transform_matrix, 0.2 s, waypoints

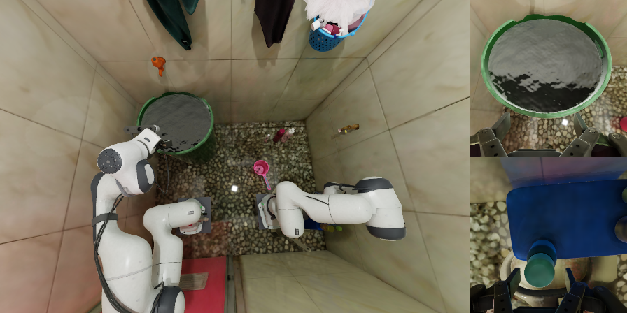R -30 -692 296, -2 1 -100, -100 9 2, 65. L 351 340 812, 48 1 -88, 3 -100 0, 87. Camera 69 -5 1544, 25 -3 -97, -6 -100 2
right matrix: -0.093 -0.995 -0.019 -0.030 -0.996 0.093 0.015 -0.692 -0.013 0.020 -1.000 0.296; gripper: 0.065
left matrix: 0.876 0.027 0.482 0.351 0.026 -1.000 0.009 0.340 0.482 0.005 -0.876 0.812; gripper: 0.087

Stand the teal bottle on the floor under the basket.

right matrix: -0.086 -0.996 -0.006 -0.027 -0.996 0.086 0.001 -0.698 -0.001 0.006 -1.000 0.287; gripper: 0.062
